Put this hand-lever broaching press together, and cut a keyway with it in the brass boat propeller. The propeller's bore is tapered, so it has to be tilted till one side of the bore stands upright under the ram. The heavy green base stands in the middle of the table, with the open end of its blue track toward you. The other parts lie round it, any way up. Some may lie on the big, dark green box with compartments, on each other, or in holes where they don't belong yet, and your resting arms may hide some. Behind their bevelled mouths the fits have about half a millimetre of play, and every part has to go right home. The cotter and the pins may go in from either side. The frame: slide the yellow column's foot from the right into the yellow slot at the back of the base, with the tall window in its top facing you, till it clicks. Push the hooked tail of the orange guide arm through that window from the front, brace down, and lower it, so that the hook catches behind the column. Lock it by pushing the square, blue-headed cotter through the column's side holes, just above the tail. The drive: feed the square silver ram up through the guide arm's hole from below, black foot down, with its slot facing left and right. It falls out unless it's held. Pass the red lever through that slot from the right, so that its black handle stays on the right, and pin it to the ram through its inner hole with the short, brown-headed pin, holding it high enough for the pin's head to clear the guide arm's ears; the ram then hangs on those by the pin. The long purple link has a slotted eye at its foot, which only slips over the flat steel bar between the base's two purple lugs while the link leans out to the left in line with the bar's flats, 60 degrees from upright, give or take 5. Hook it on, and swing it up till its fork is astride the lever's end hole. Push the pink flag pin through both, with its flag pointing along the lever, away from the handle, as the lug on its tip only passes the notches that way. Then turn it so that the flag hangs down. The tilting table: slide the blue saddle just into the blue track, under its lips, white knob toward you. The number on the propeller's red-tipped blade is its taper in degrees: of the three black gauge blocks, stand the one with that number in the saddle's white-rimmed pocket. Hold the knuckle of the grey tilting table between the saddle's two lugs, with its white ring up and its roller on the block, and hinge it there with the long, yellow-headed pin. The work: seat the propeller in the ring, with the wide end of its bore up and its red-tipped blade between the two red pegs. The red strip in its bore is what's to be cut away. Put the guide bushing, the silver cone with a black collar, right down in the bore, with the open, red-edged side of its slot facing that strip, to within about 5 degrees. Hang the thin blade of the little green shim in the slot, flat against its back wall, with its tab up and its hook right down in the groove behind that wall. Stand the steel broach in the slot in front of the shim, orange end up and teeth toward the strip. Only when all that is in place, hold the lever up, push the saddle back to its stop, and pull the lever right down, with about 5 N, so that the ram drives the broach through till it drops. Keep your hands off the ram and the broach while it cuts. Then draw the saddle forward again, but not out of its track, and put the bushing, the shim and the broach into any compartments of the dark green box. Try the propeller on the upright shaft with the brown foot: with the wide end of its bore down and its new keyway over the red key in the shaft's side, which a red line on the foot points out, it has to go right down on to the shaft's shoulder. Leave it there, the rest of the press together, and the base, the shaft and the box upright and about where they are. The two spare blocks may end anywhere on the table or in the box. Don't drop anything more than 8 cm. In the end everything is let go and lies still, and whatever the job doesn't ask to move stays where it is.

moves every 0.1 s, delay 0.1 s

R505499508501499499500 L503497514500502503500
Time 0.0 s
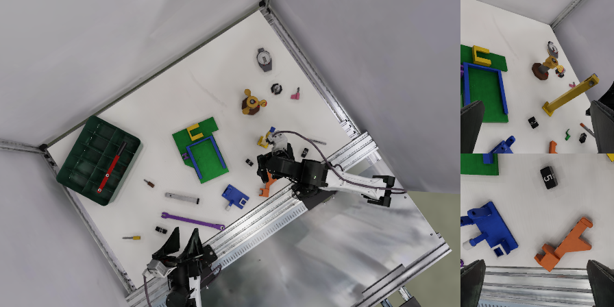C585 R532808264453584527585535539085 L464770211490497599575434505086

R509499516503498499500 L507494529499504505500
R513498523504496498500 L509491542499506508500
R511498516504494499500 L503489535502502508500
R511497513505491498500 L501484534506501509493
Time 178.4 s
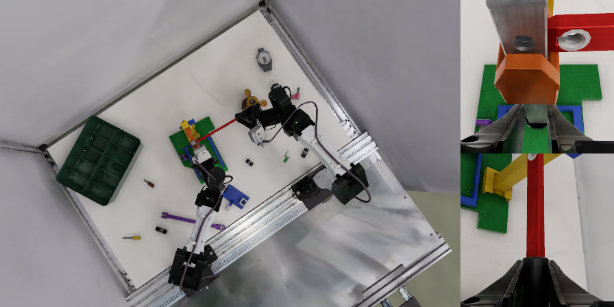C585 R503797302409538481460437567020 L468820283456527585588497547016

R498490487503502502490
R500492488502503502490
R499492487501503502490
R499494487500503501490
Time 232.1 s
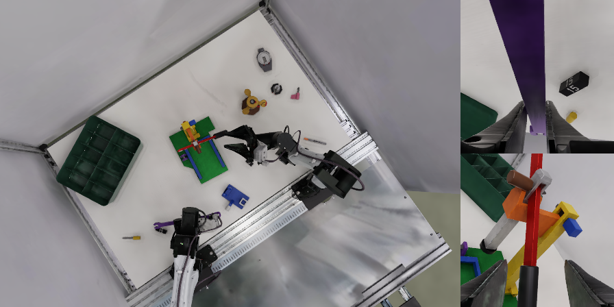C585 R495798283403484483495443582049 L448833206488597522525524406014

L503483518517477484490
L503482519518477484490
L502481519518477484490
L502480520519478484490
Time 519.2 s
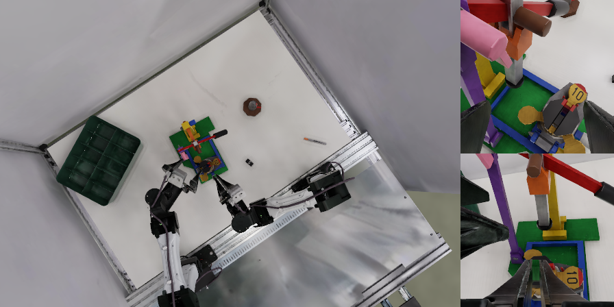C585 R484799254444502583582516555008 L466802262551525582586491449075

R471503523508511491493 L498502479478521495500
R473509520506510493493 L491497480477523492500
R478514517505507494493 L489494477479522489500
R487509511503504497493 L496500472481519488500
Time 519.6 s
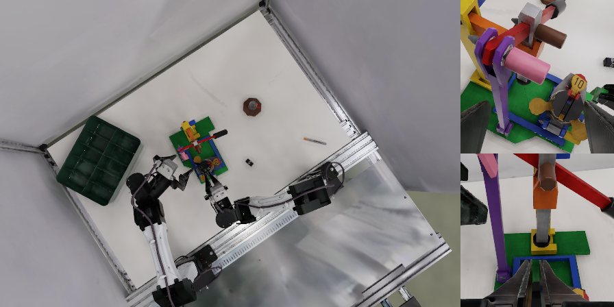C585 R476802259453500588588503547008 L459795264561534571578487439075

R491504506 L504501469484516485500
R492501503 L509499471488513484500
R493502503499500503493 L508494476492511484500
R493504502 L505492481494508485500
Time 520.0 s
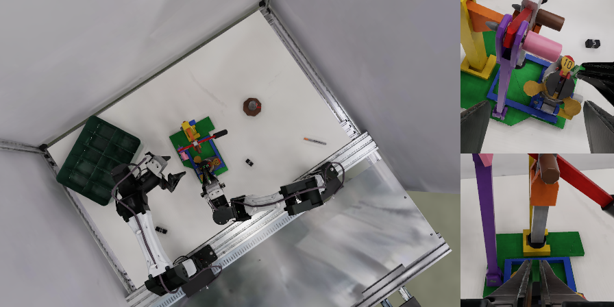C585 R475805261456499590590500544008 L454793260570538561571478433075

R494505503 L506492484495507486500
R494506503 L507493485495506486500
R494506503 L507493487495506487500
R494507503 L506493488495505487500
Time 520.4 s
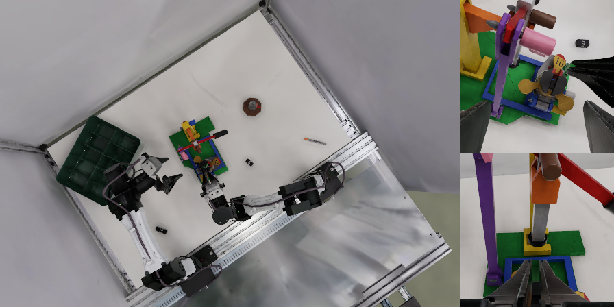C585 R474806261456499590590500544008 L452790259574535558567475430075

R494507503 L505493489495505487500
R495506503 L507495488495504487500
R495505503 L508496489495503487500
R495504503 L510498489495503488500
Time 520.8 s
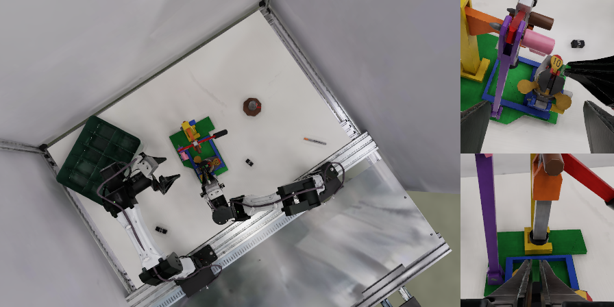C585 R474807260456499590590500544008 L451788258576533556565474428075

R496504503 L510498491495502489500
R496504503 L509498492495502489500
R496504502 L508498493496502489500
R496502501 L508499493496502490500
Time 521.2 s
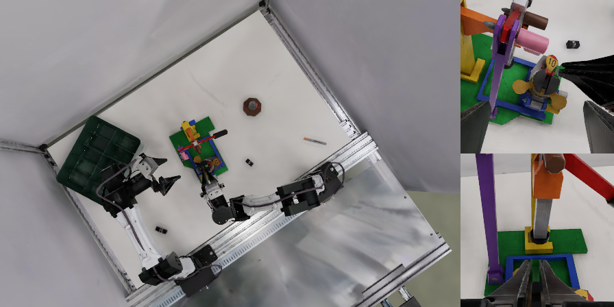C585 R474808261456499590590500544008 L452788257577532555563471428075

R496500501 L506499494497501493500
R497499500 L504498495498500495500
R497498499 L503498497
R498498499 L501499498
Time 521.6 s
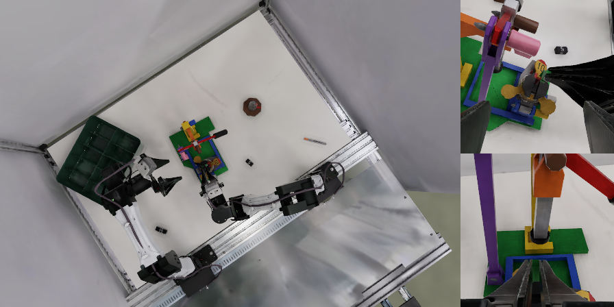C585 R474809261456499590590501544008 L453787257580528554560466428075

R499498499 L501501498
R499498500 L501501498
L501501498
hold
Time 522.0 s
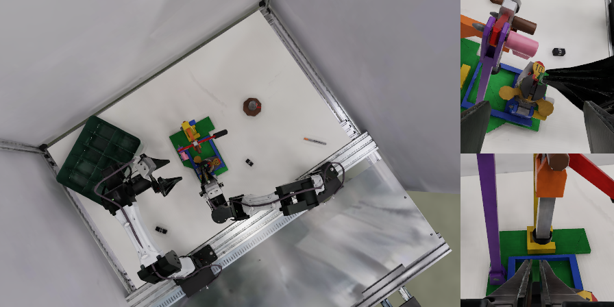C585 R473809261455500589589501545008 L453787256580527554560465428075

hold
L500498499
L500498499
L500498499
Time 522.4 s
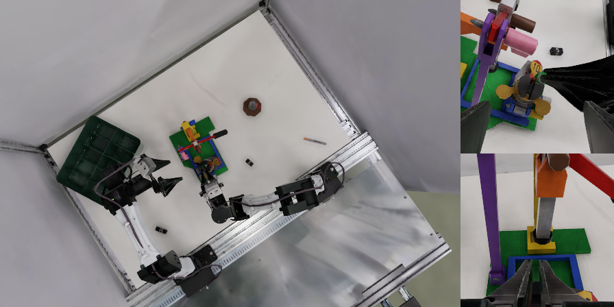C585 R473809261455500589589501545008 L453787256580527553560463429075

hold
hold
hold
L499502501
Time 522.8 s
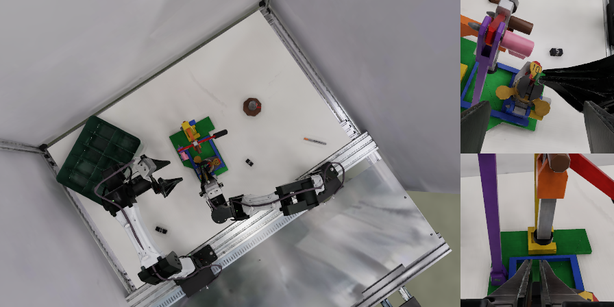C585 R473808261455499589589502545008 L454786256580527554560464429075

L499502501
L499502501
L499502501
R502502499501500499493 L499502501
R504505499 L499502501
R505508499501500497493 L499502501
R507511501502500495493 L499502501
R507515501502500495493 L499502501
R508517501502500495493 L499502501
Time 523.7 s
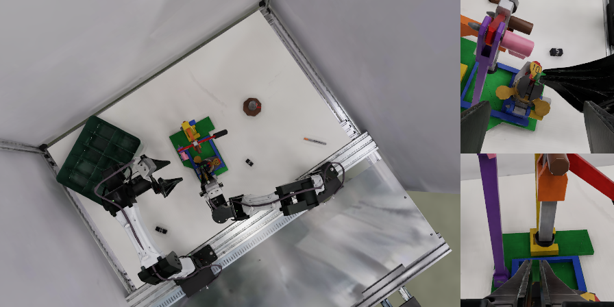C585 R473808261455499589589503545008 L454786256580527554560464429075

R507518500502501495493 L499502501
R506518500503501496493
R504516500502501497493
R503513500502501498493
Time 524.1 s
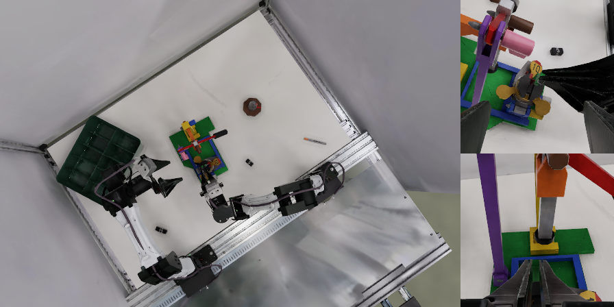C585 R473809261455498589589504545008 L454787256580527554560464429075

R504510500
R505509500502501498493
R506510501502501496493
R506510500502501496493
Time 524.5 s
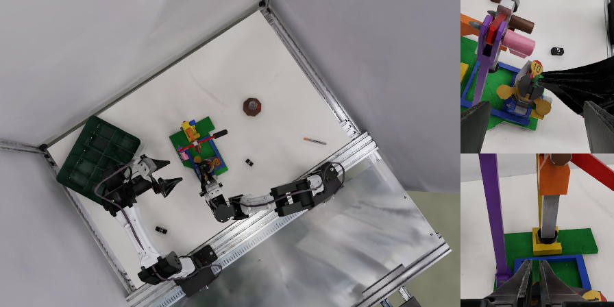C585 R472810261456497590589506545008 L453787256580527554560464429075

R506510500502501495493
R506510500502501495493
R506511500501501495493
R504509500501500496493
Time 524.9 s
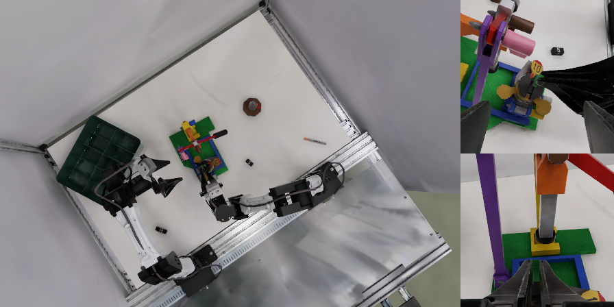C585 R473811261456497590590504544008 L453787256580527554560464429075

R502505499
R501502499
R500501498
hold
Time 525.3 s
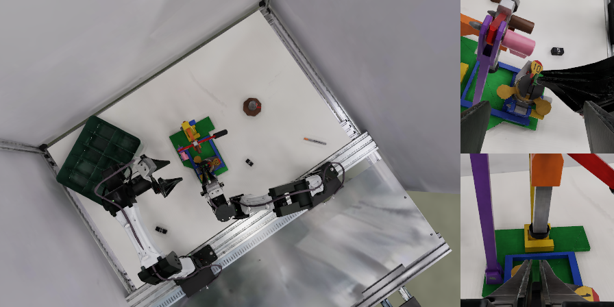C585 R474812261457497590590501543008 L453787256580527554560464429075

R499500498
hold
hold
hold
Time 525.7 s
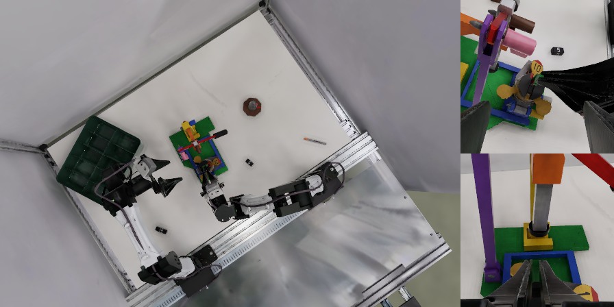C585 R474813261456498590590500544008 L453787256580527554560464429075

hold
R499501500
R499503499
R499506499
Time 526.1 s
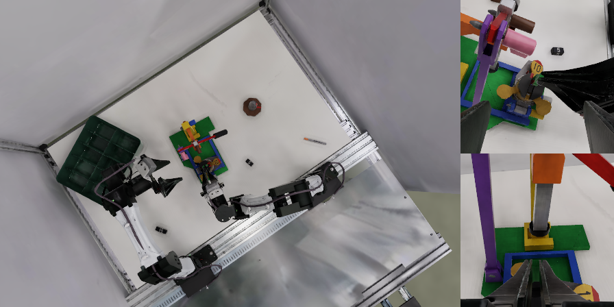C585 R474813261456498590590501544008 L453787256580527554560464429075

R499509499
R499510500
R499510500
R499509500
R498508500
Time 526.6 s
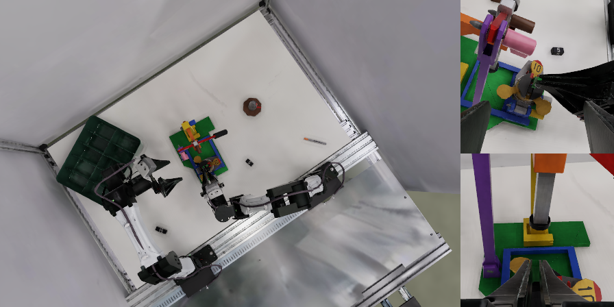C585 R474815261456498590590499544008 L453787256580527554560464429075

R499506500
R499503500
hold
hold
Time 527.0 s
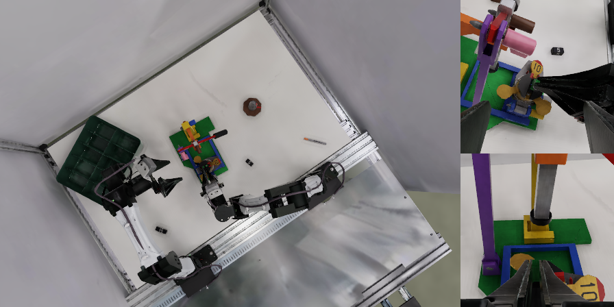C585 R474817261456498590590499544008 L453787256580527554560464429075

hold
R496496500499500504493
R493492499499500505493
R492493498499500504493
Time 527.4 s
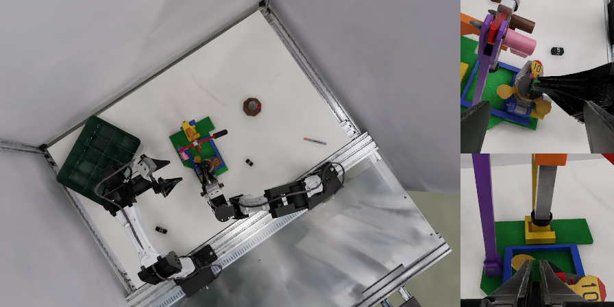C585 R473817261456498590590501544008 L453787256580527554560464429075

R491494497499500503493
R490495497
R490497496
R492501497
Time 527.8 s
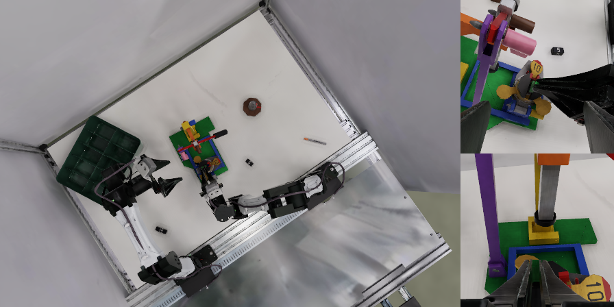C585 R473817260457497590590503544008 L453787256580527554560464429075

R494504498500500500493
R495506498
R496508498501499499493
R496510499
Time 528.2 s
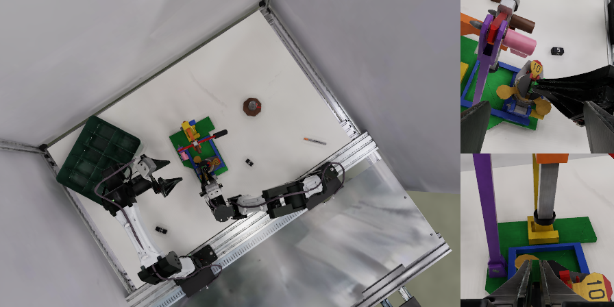C585 R473817261458497591591504542008 L453787256580527554560464429075

R497513499501498497493
R497516499502498496493
R497517499502498495493
R497517499502498495493
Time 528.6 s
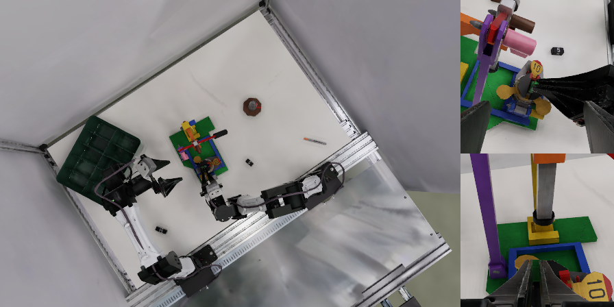C585 R473817261459497591591506541008 L453787256580527554560464429075

R497517499502497494493
R497517499502497494493
R497517499502497494493
R497517499502497494493
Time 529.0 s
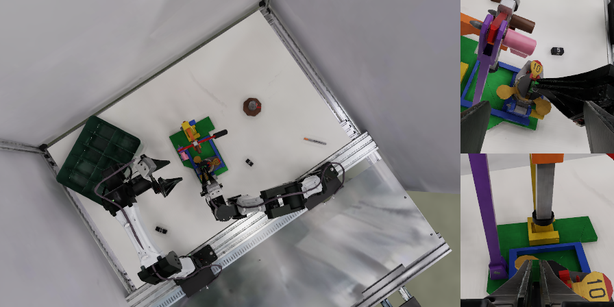C585 R473818261459497591591507541008 L453787256580527554560464429075

R497517499502497494493
R497517499502497494493
R497517499502497494493
R495512498502496494493
R494507497502496495493
R493504497502495495493
R493501497502495495493
R494498497502495495493
R494495497502496496493
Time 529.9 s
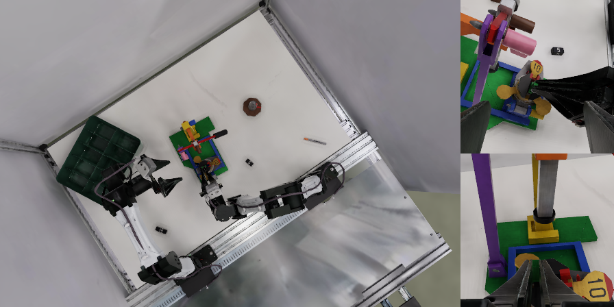C585 R473818260458497591591504542008 L453787256580527554560464429075

R494491497501496498493
R493488497501496500493
R494493497501497500493
R495496498500497501493
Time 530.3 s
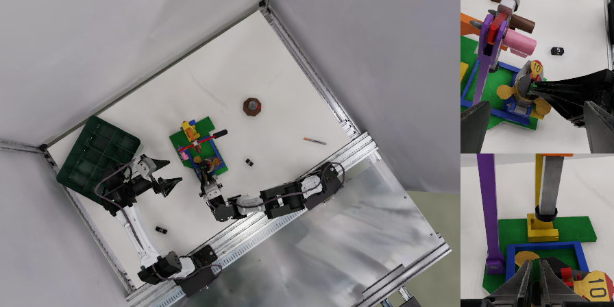C585 R472819260457497590590501543008 L453787256580527554560464429075

R495499498
R495500498
R496503498500497500493
R497506499
R497506499500498500493
R497508499
R498510499
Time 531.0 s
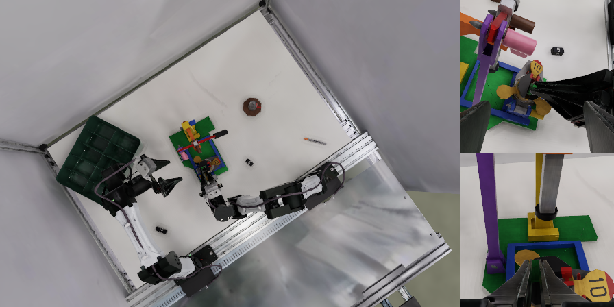C585 R472820260457497590590501543008 L453787256580527554560464429075

R498508500
R498506500
R498505499
R498505499
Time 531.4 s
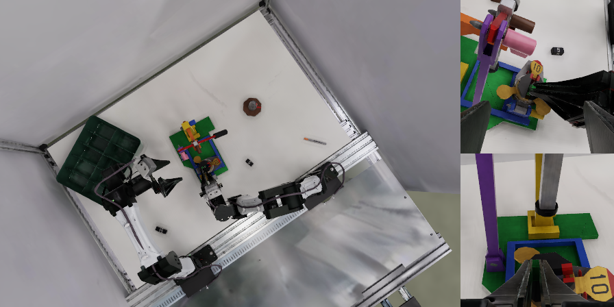C585 R472821260457497590590501543008 L453787256580527554560464429075

R498505500
R498505499
R498504499
R498504499
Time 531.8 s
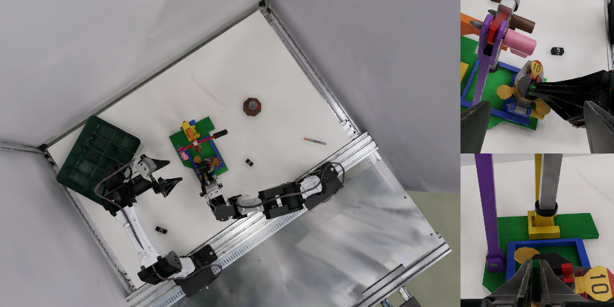C585 R472821260457497590590502543008 L453787256580527554560464429075

R498504499501499498530
R498504499501499498530
R498504500501499498526
R502501503501502498500
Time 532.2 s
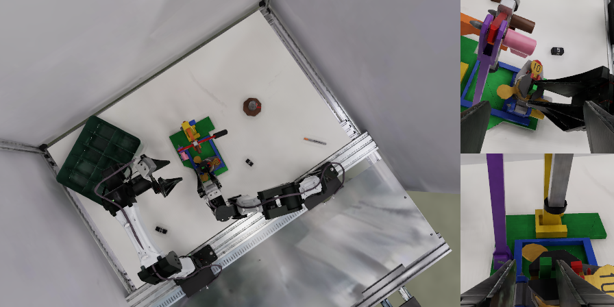C585 R471822259453497588588503547035 L453787256580527554560464429075

R504502504501503498500
R504501504501503498500
R503501504500503498500
R505498504500504497500
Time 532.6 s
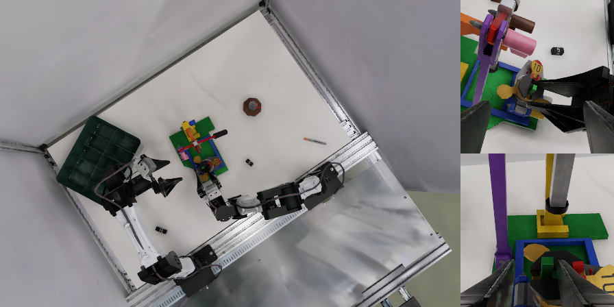C585 R471822259453496588588503547037 L453787256580527554560464429075

R507495504500505497500
R508489501500505498500
R510485498499505499500
R512478494499505500500
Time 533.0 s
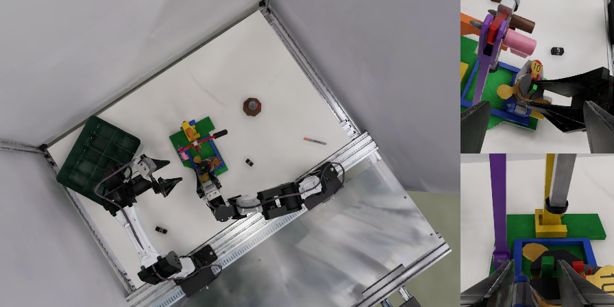C585 R471822259453497588588500547037 L453787256580527554560464429075

R513472490499504500500
R511466484499502503500
R507461479499499505500
R504463483498498507500
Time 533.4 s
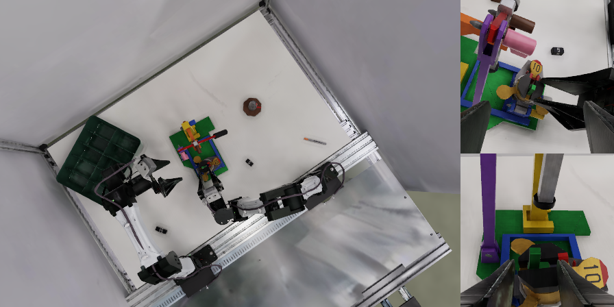C585 R474821257457498590590494543037 L453787256580527554560464429075

R501467489497498508500
R500469494497499509500
R499471496497499509500
R499473496497499509500
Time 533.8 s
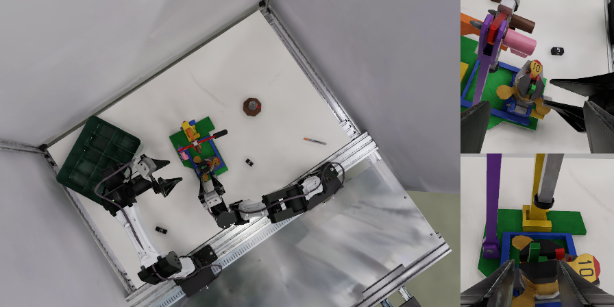C585 R475818255456498590590492543037 L453787256580527554560464429075

R498474496497498509500
R498476496497498509500
R498481496497498508500
R498490496498499505500
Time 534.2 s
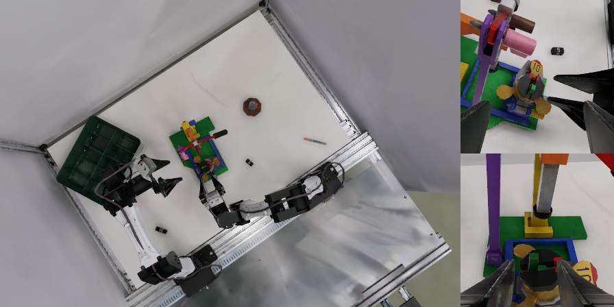C585 R475813254456497590590498544037 L453787256580527554560464429075

R498499498
R498503499
R498503500
R498503500
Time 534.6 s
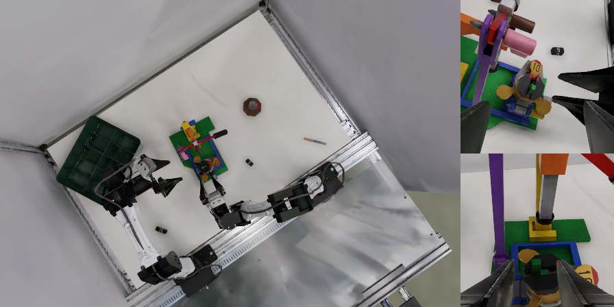C585 R475811254456497590590501544037 L453787256580527554560464429075

R498504500
R499504500
R499505500
R500505501
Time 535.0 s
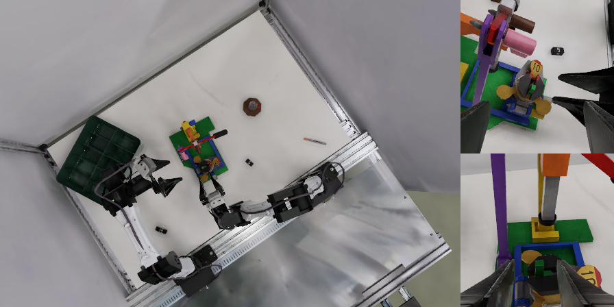C585 R475811254456497590590503544037 L453787256580527554560464429075

R500505501
R500504501
R500504501
R500503501
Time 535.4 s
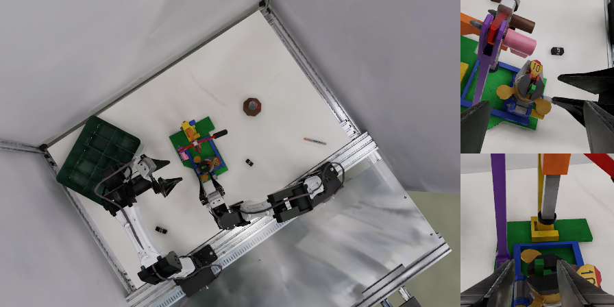C585 R475811254456497590590502544037 L453787256580527554560464429075

hold
hold
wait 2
R496495505503496493500
R491490510506492487500
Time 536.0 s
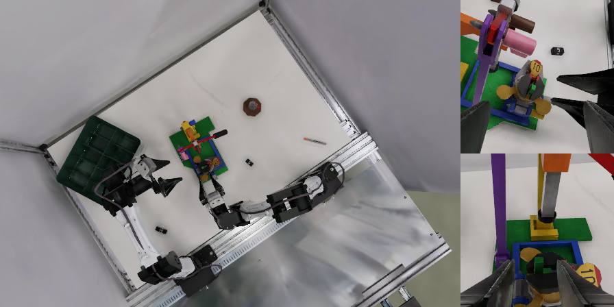C585 R475812254456497590590500544037 L453787256580527554560464429075

R489488513508488482500
R489482514507485480500
R494483512504484480500
R498489510503483477500
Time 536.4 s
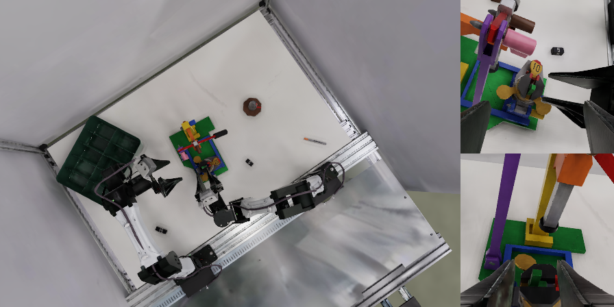C585 R471811257448500586584482551037 L453787256580527554560464429075

R504499509501484476500
R510507509499485474500
R517514509497486473500
R524517509495487472500
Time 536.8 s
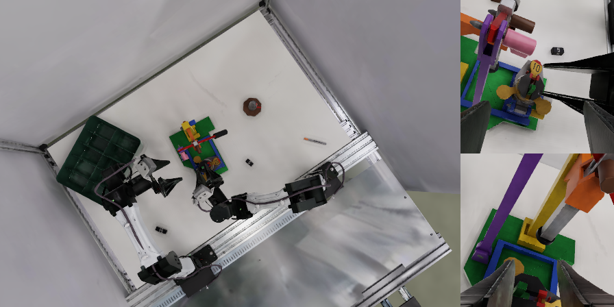C585 R470809260438511577570464562037 L453787256580527554560464429075

R531518508492488473500
R537521507491489473500
R545523506489491473500
R550525505488492472500
